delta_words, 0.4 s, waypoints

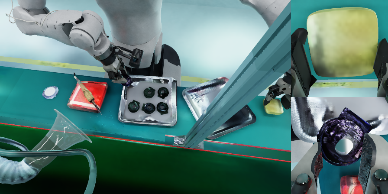R -92 593 418, 37 93 -7, -21 1 -98, 38. L 537 641 320, -5 93 -37, -99 0 13, 60. Camera 687, 0 88 48, 100 0 0

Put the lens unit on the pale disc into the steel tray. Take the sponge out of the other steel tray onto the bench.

R right 43 down 29 away 8 ccw 3 close 38 L up 1 near 1 tipaway 0 close 41
